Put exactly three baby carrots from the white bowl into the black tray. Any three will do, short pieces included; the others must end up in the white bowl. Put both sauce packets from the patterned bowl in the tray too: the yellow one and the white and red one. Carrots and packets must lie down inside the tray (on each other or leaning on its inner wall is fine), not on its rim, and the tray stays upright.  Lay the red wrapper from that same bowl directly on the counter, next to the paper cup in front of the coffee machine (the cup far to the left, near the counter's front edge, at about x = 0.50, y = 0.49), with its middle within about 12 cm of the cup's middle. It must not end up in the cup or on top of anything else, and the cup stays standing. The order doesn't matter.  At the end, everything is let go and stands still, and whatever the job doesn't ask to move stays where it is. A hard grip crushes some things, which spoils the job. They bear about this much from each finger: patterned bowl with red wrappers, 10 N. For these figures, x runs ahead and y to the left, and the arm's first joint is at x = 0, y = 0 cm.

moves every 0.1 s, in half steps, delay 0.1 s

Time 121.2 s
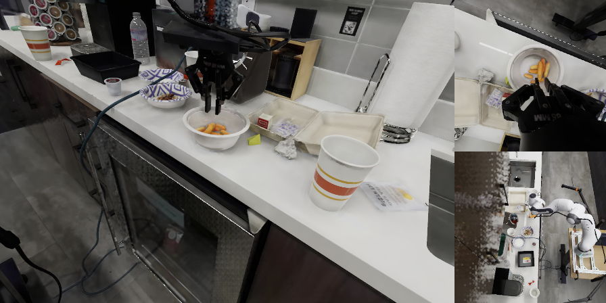C535 R496557373503600498406503533022e390448335

R496494499504496505500
R494494500504496505500
R496496499504496505500
R498498501
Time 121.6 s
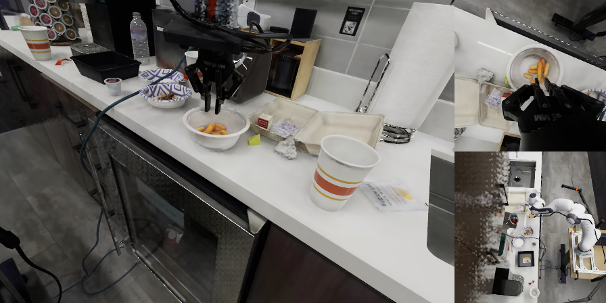C535 R496557373501600500405501532022e391448335

R498498501
hold
hold
hold
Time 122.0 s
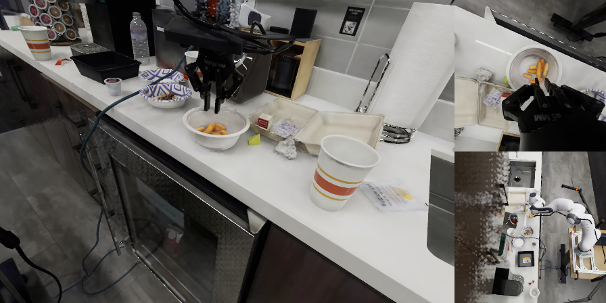C535 R496556373500600500405500531022e391448335

R502518501498506499500
R506534500498510499500
R506546500499510498500
R509552502499508498500
R511548503501506496500
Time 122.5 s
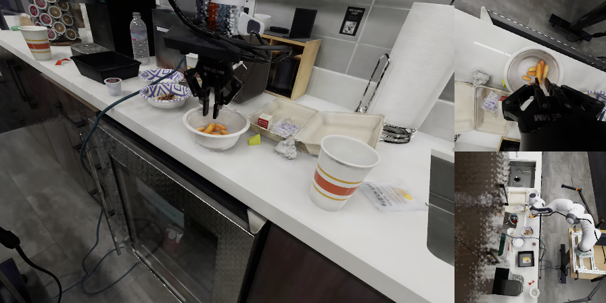C535 R495560372498600500406498533022e392450335

R514542504500506494500
R514532506500506494500
R512526507500506494500
R512520507500504494500
